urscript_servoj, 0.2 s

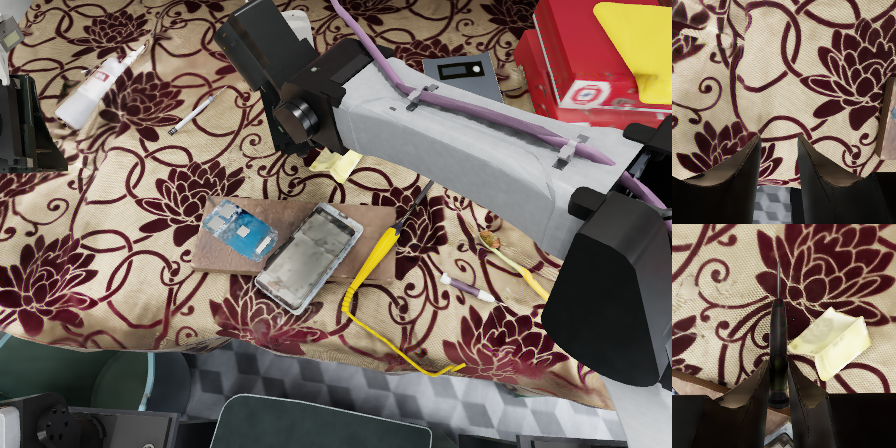R joints 49 133 117 -35 20 24, 409 86 99, 65 22 -73, 32 -95 -1, 13. L joints 13 77 64 -44 7 10, 314 379 161, 55 0 -83, 1 -100 0, 27. Camera 54 -1 558, 43 5 -90, 5 -100 -3
servoj([0.8584, 2.3236, 2.0456, -0.6150, 0.3545, 0.4188]) # right
rq_move(216) # right
servoj([0.2230, 1.3515, 1.1225, -0.7649, 0.1213, 0.1744]) # left
rq_move(177) # left

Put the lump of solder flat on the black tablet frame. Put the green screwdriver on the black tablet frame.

servoj([0.8176, 2.1524, 1.7749, -0.5178, 0.3660, 0.4002]) # right
rq_move(255) # right
